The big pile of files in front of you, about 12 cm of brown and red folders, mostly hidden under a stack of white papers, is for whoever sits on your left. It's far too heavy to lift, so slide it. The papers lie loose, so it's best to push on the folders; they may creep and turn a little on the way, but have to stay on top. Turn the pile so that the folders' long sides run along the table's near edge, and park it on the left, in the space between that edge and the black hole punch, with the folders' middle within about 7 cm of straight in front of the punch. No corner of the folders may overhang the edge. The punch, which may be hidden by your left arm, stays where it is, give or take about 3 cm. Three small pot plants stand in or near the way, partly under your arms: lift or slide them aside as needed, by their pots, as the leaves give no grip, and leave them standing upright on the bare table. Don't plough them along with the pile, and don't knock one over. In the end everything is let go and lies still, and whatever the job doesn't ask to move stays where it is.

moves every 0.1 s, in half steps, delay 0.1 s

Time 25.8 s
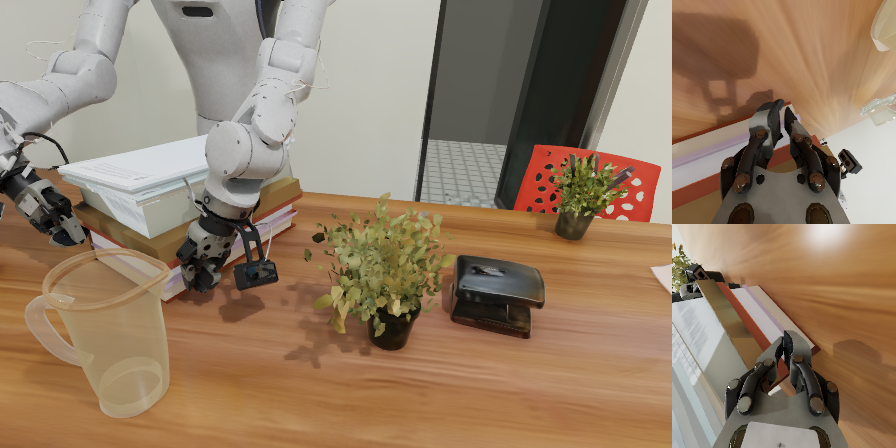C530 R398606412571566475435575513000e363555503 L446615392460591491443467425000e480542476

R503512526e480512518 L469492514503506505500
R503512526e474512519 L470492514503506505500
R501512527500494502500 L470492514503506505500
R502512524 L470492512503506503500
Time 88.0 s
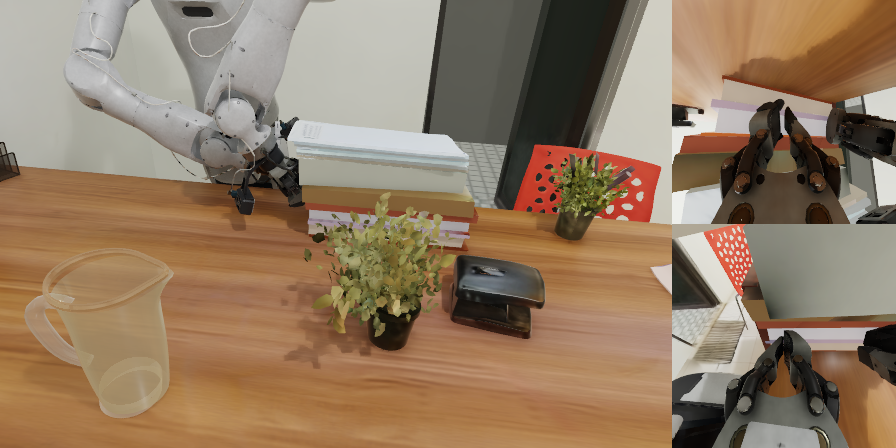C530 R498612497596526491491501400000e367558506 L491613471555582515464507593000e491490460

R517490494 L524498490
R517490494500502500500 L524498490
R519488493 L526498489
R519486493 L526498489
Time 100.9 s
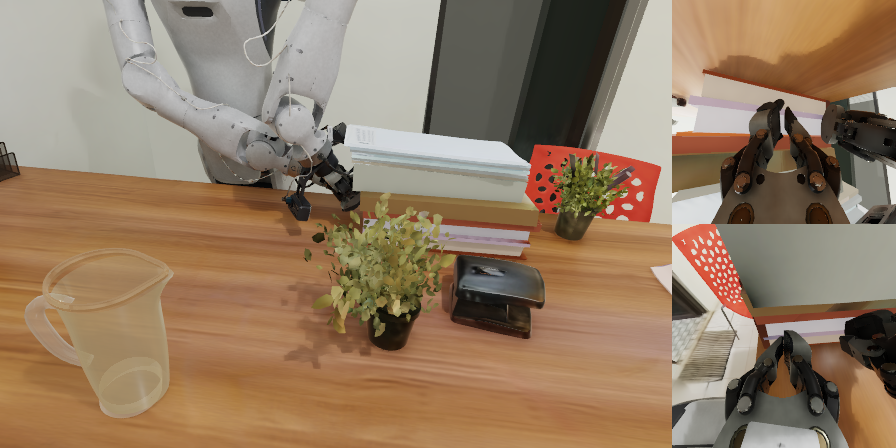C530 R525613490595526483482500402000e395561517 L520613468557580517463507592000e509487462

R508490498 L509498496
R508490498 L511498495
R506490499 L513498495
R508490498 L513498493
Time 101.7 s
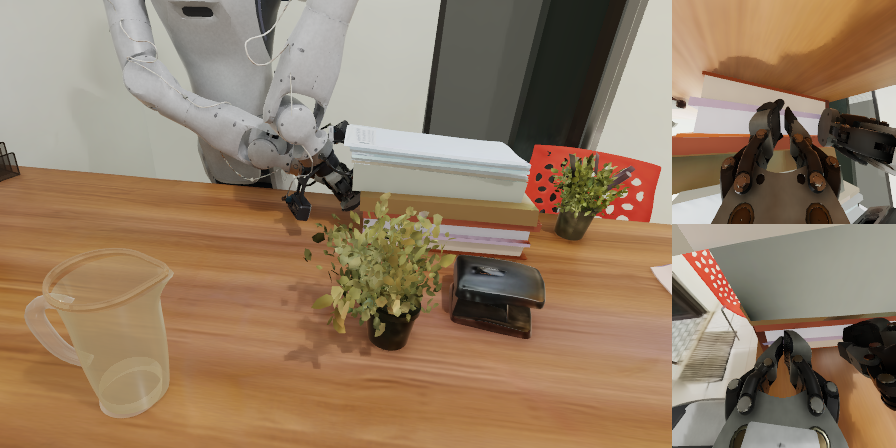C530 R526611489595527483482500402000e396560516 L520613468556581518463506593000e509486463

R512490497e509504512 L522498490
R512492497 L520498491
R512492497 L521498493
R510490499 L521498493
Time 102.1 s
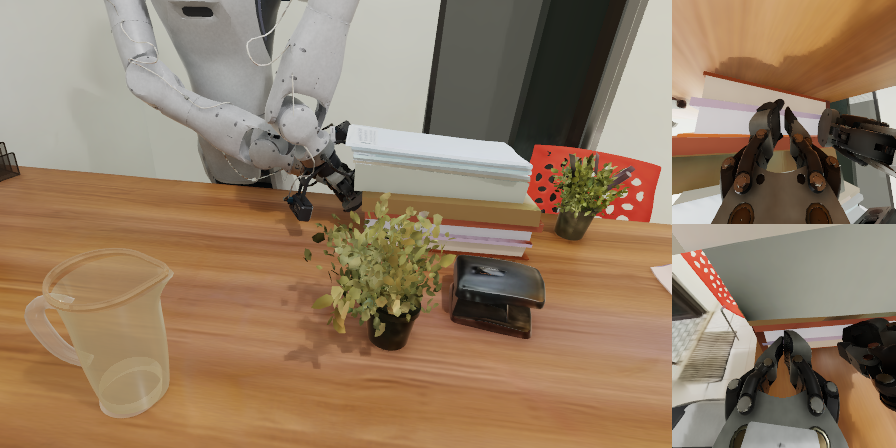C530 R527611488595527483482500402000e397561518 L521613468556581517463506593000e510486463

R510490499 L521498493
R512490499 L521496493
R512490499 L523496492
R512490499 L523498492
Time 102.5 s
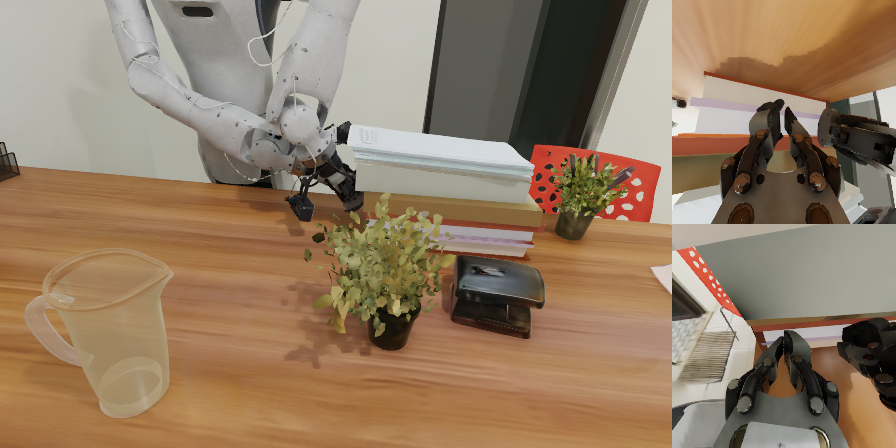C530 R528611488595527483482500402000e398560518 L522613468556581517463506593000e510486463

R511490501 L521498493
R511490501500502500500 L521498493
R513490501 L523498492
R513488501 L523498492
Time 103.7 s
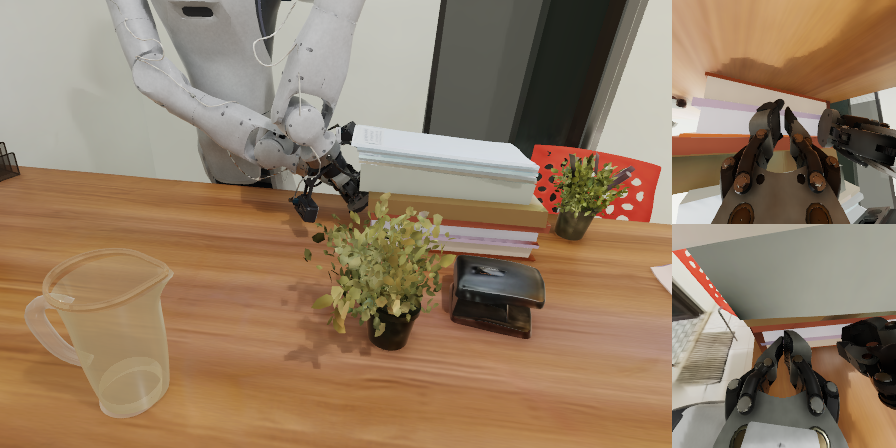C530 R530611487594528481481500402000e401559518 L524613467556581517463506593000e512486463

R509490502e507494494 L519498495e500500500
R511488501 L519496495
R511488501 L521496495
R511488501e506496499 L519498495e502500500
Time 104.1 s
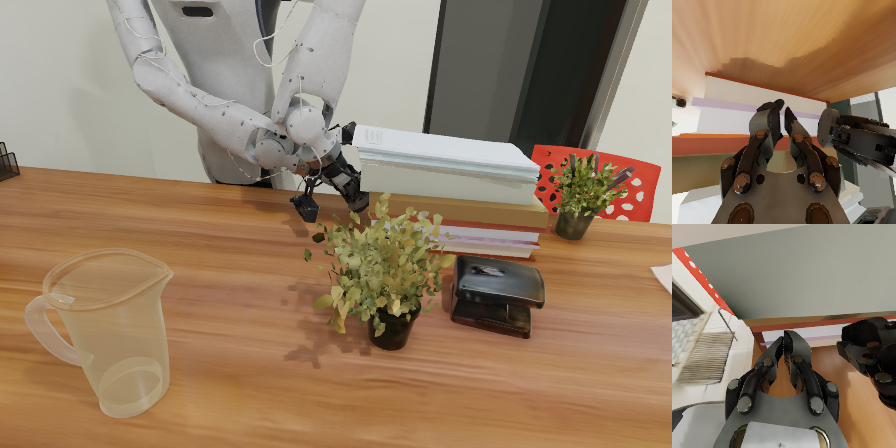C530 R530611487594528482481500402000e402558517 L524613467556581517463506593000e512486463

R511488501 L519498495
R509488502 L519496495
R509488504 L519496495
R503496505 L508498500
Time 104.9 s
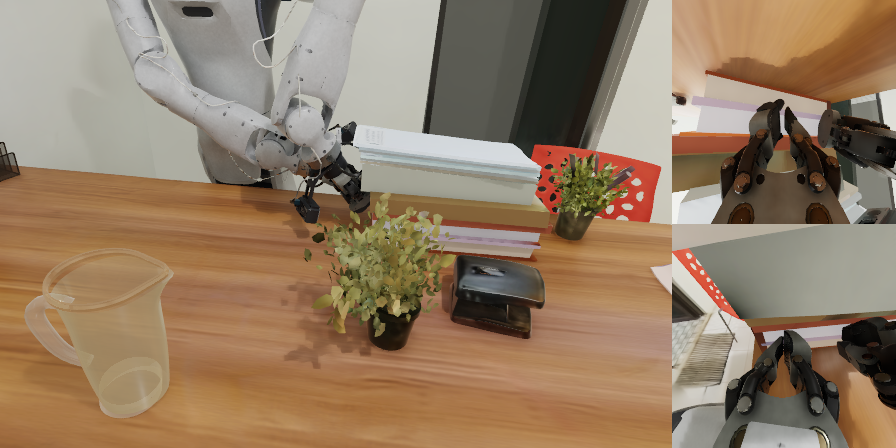C530 R530611487595526482481500402000e402558517 L525613466557580516463508592000e511486463

R483508504 L482500502
R482508501 L478504503
R482506501 L476504502
R488504501 L482504502
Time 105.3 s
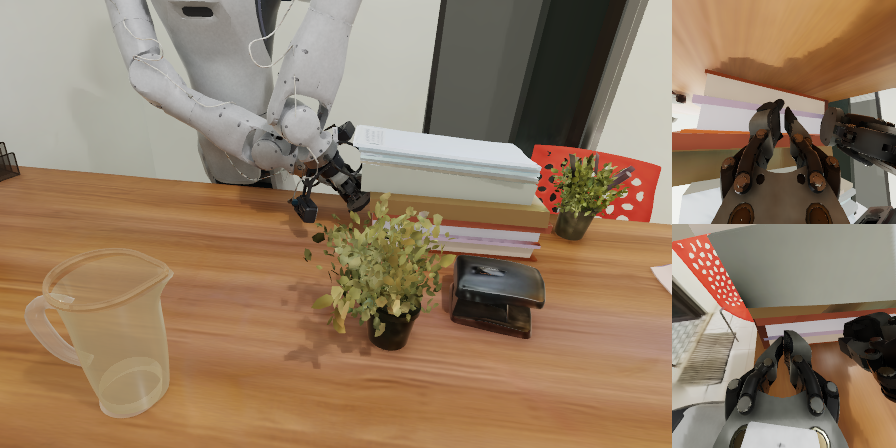C530 R528611488595526482481500402000e399560517 L523612467559579517462508592000e510487463

R494506500 L486504501
R498504499 L488504501
R498504499 L488502501
R498504499 L490502501
R498504500 L490502501
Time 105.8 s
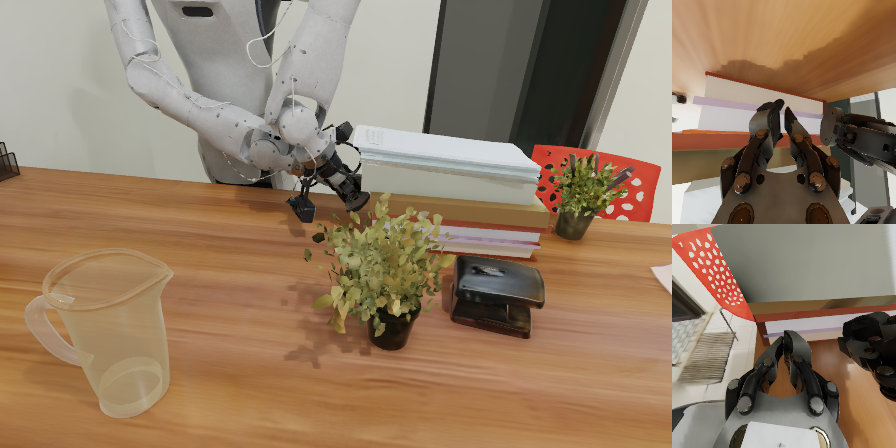C530 R527612488595527482481500402000e398560517 L522612467559579517462508592000e510487463

L492502500
L494502501
hold
hold
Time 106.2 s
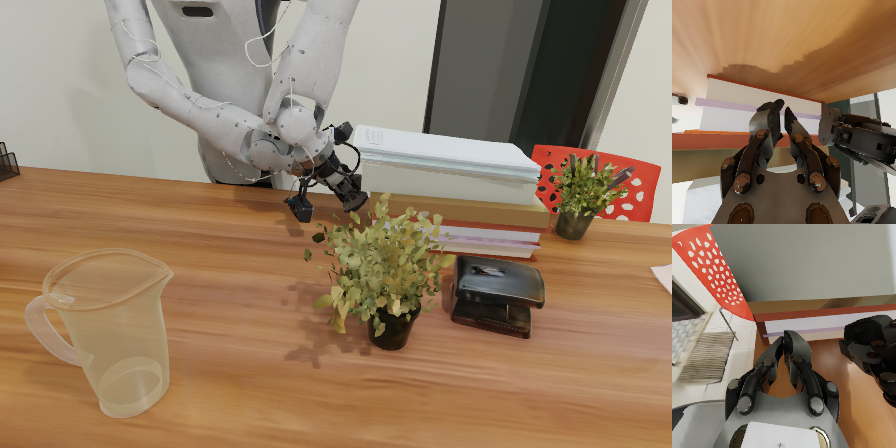C530 R527612488595527482481500402000e398560517 L521613467558580517462508592000e509487463

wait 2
R490500501500500500540 L491498488500500502540
R482500501500500500540 L481496476500500500540
R464500497500502500540 L462490450498500500540
R452500498500502500540 L448488435500500500540
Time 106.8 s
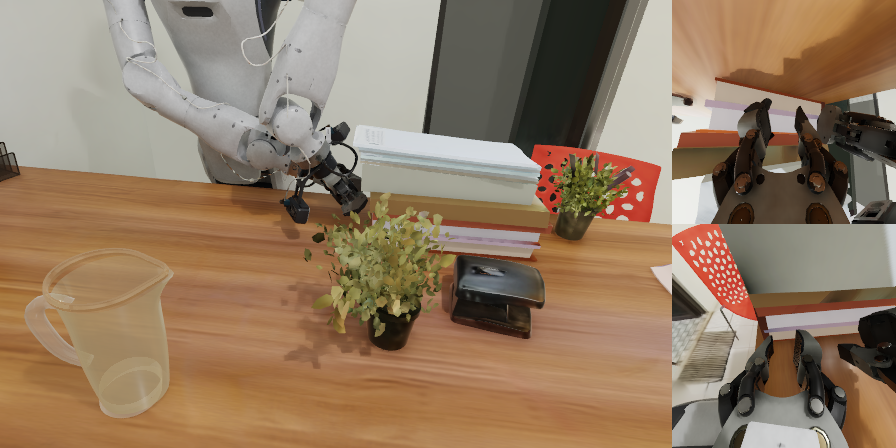C530 R525612489595527482481500402028e396561516 L519612465558580517462508592029e508487462

R439496497500500500540 L440478425498500500540
R434490494500500500540 L435472424498500500540
R438484491500502500540 L438468427498500500540e474504496
R444482491500502500535 L441468428496500501534e474506496
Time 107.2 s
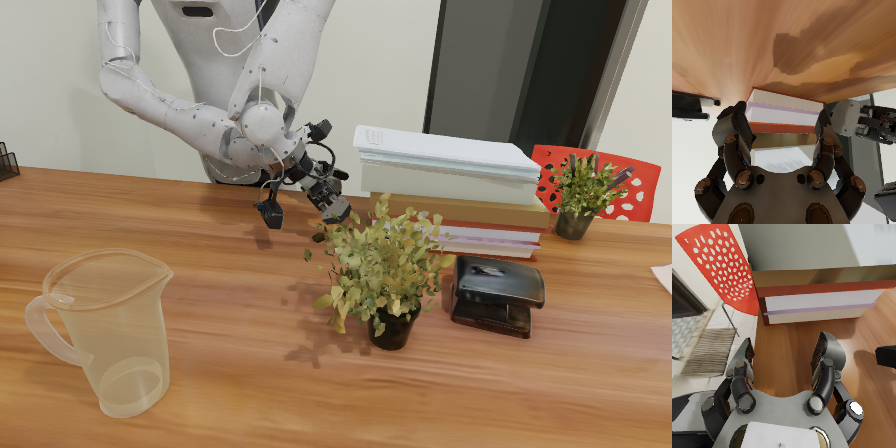C530 R515611489595527482482500402084e383563514 L508608452558580518462507592086e501487461

R461484491500502500521 L454478450498500500520
R471490491500502500508 L468484463498500500507
R486492495 L488492485
R495496495 L498496492
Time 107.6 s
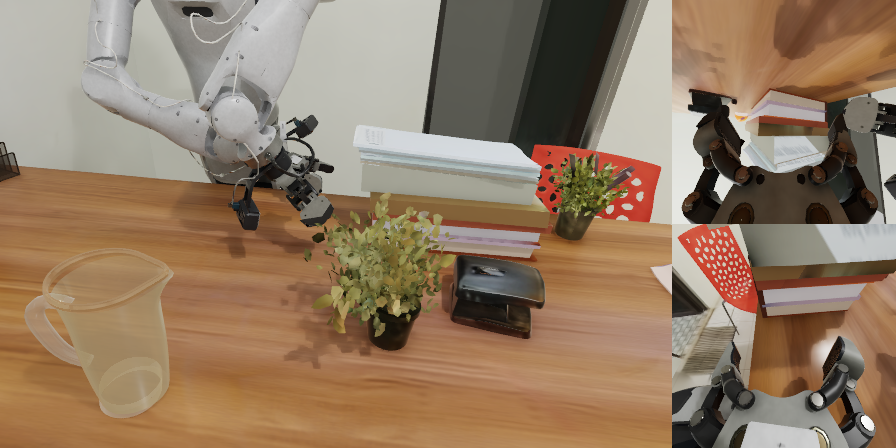C530 R506609489594527482481500402119e373563513 L498603441557580517462508592120e497488460

R501496496
R501496496
R501496496
R501496496
hold
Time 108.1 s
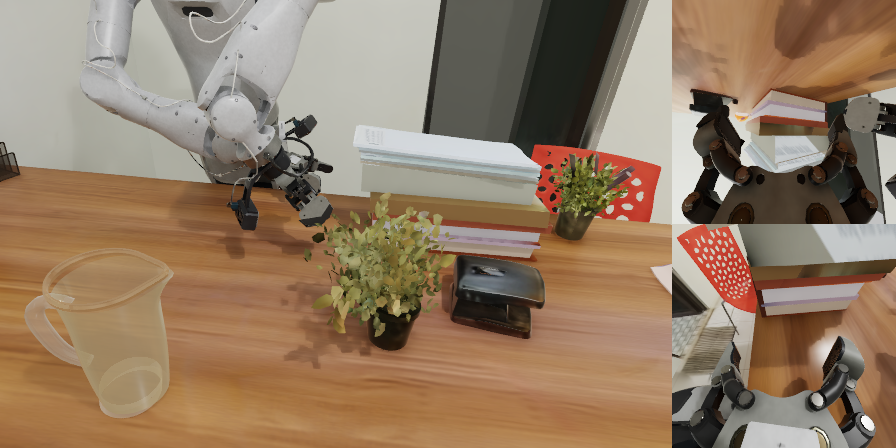C530 R505609488594527481481500402119e373563513 L498603441557580517462508592120e496488460

hold
hold
hold
hold
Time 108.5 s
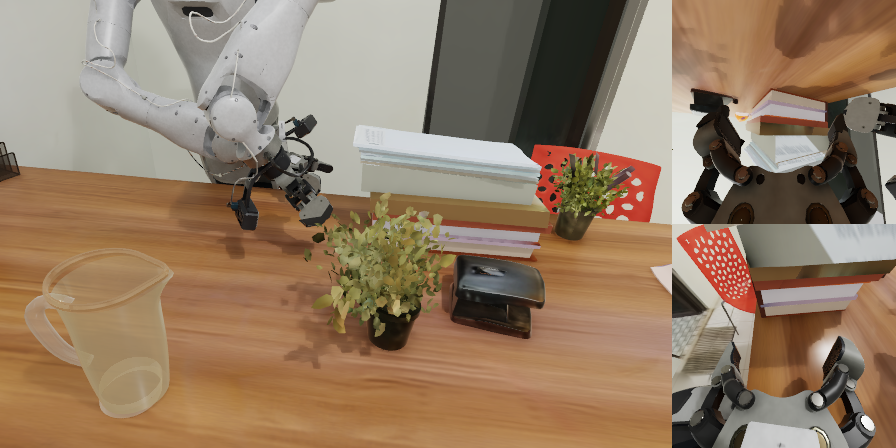C530 R505608488594527481480500402119e373563513 L498603441557580517462508592120e496488460

hold
hold
hold
hold
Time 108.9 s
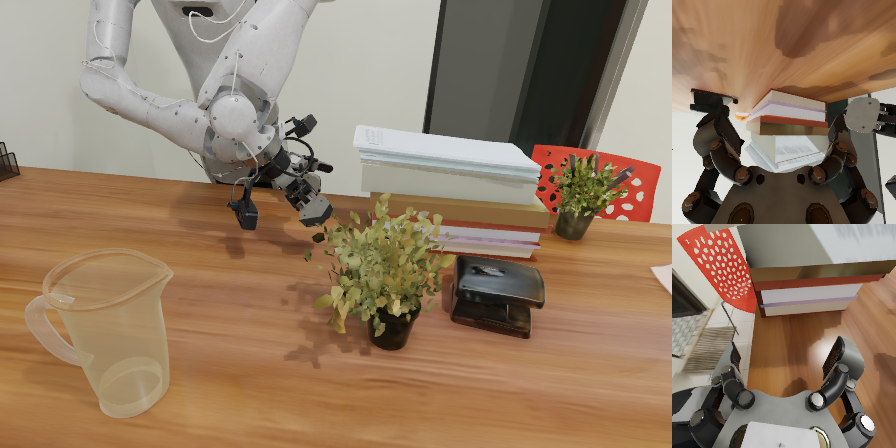C530 R505608488594527481480500402119e373563513 L498603441557580517462508592120e496488460

hold
hold
hold
hold
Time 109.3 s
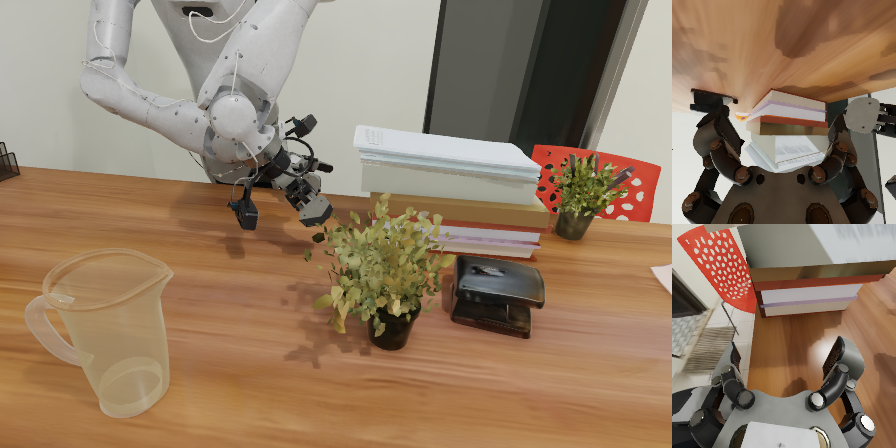C530 R505608488594527481480500402119e373563513 L498603441557580517462508592120e496488460

done
